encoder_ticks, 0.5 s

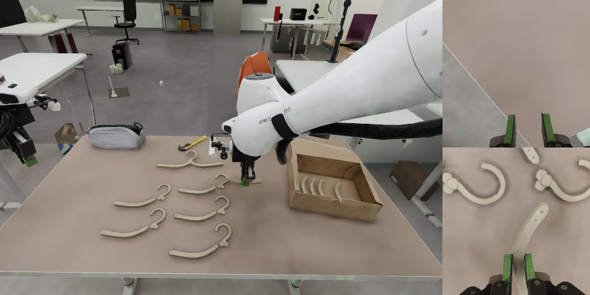R joints 41 5 -5 -128 0 134 -53, 428 -90 64, 0 0 -100, 100 4 0, 11. L joints -25 -37 34 -144 22 111 29, 374 506 182, 0 0 -100, -51 -86 0, 29. Camera -75 4 577, 80 -2 -60, 0 -100 3
2517,2103,1996,586,2043,3571,1450,11,1765,1621,2437,409,2298,3314,2378,29

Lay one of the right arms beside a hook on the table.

2514,2143,1999,568,2046,3627,1448,0,1765,1621,2437,409,2298,3314,2378,29
